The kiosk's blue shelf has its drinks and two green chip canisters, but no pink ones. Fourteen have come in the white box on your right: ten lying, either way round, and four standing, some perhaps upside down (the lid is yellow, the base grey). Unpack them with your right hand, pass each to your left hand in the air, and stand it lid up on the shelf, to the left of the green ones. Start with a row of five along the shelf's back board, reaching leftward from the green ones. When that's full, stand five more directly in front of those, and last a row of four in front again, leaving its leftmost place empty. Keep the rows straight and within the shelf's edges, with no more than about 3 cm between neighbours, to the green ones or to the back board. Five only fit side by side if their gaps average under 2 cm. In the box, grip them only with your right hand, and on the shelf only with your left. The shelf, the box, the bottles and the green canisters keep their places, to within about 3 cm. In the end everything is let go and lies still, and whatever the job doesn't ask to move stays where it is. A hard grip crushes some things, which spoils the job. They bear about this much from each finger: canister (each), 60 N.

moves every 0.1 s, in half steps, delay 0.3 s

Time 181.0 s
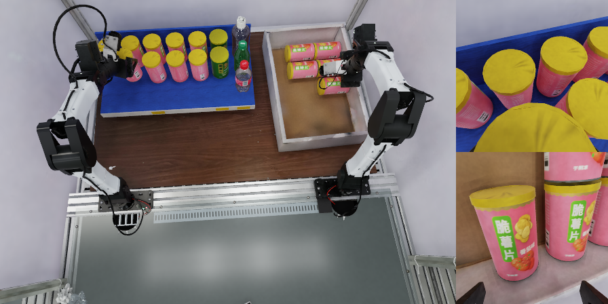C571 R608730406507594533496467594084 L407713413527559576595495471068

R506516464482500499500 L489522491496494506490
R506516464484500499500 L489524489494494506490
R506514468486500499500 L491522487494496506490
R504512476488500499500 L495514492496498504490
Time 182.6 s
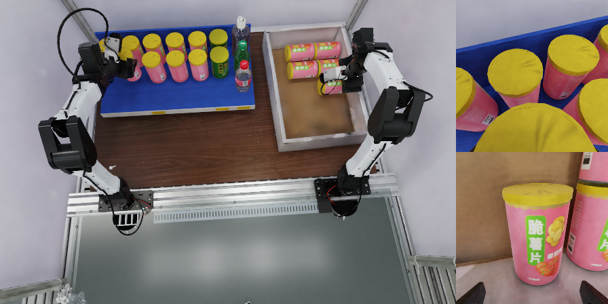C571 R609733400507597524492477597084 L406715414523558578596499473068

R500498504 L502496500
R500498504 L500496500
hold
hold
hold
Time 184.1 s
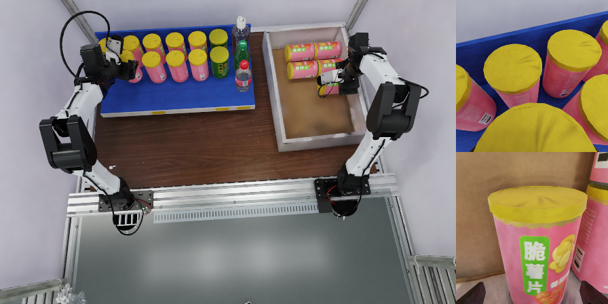C571 R609743403507597523492477597084 L406718414523558578596499472068

R507508514504498500493 L503522516
R508506507502498500493 L505520514
R506506502500500500492 L503522512
R506506500 L503524510
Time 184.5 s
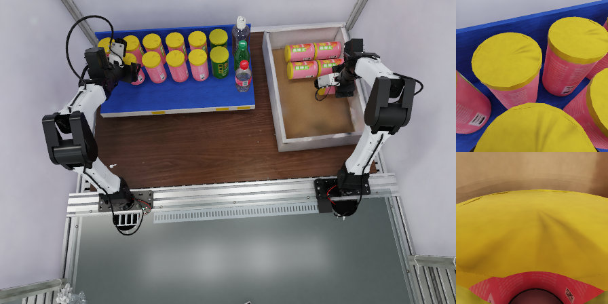C571 R610751405507597524492477597084 L407722415523558578596499472068

R504506498498500500485 L503526510
R502508498498500502486 L503526510
R502506498498500502491 L503522508498498500514
R502506498498500500494 L502514506498498500510
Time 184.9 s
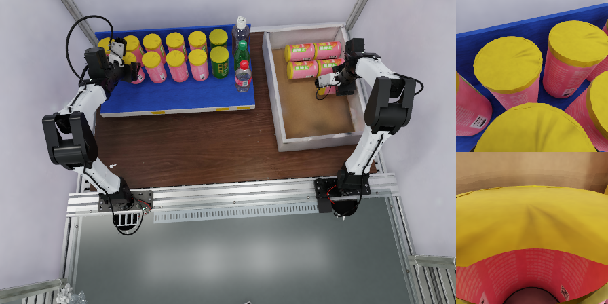C571 R610750407507596526492475596072 L407722416523557579596499472068

R500486496498500502494 L500502504500496500509
R500468494498500502494
R483438489502500506504 L491486485
R467408490505502512500 L488472471
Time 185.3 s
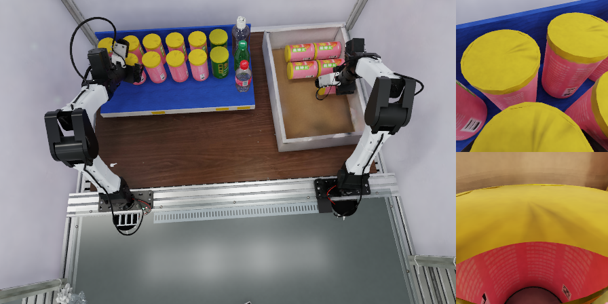C571 R610751406507596526491475596068 L408725417524557578596499471079

R420374493514504529500 L482436441
R378342502525506544500 L476402414
R341328508530508556500 L506378408500512498500
R317330504530506564500 L540376412502528494500
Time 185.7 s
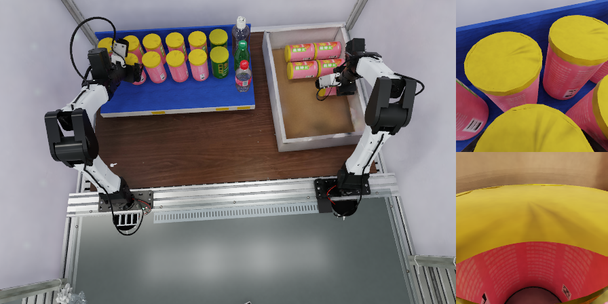C571 R610749404505597522492479597068 L407724416523557579596499472078

R314342490522504570500 L595412426501548492507
R317350476515504573500 L632434442499562490507
R320350462509502577500 L664442445503574488513
R318344456507500579500 L676434439507578486508
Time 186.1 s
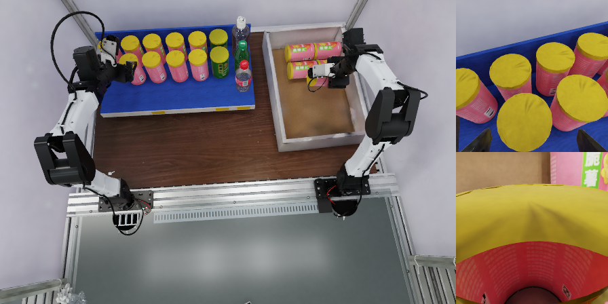C571 R591731404486594532499468595068 L408706406526553580595499470079

R319338444501496578500 L669428431511578485506
R320336434499492578500 L661424424513578485500
R323338422493488578500 L658422414515578483500
R327342411489484575500 L654420406515578483500
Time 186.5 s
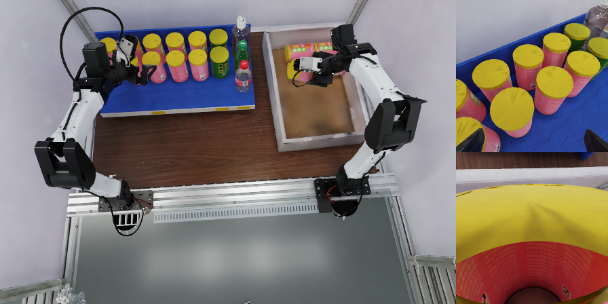C571 R569718399460585533510468594068 L431700400552551569581495442092

R328350403485480573500 L649424395515578481500
R328356395483478573500 L643426391515578481500
R327378389481476569500 L638430387513578481500
R329398383478474565500 L634432384513576481500
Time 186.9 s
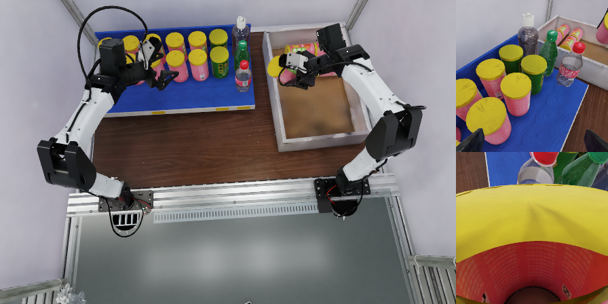C571 R546704389436572525513479597068 L455691390576542549556494418092

R345442394479476553500 L627446394511568483500
R357472411483480543500 L617458403509560485500
R392482441492488534500 L590470436509544489500
R416486462496494528500 L569474462509530491500
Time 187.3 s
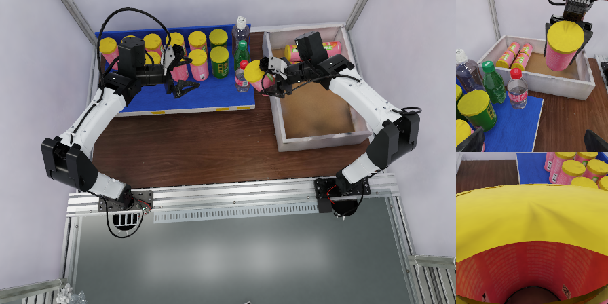C571 R522696374418556509506493600068 L477683374592533522524496403092

R447474485501498522500 L537476482507516492500
R466464494505500520500 L517476489506510494500
R476456494507500516500 L505476492504508494500
R480458493507498514500 L501476492504506496500
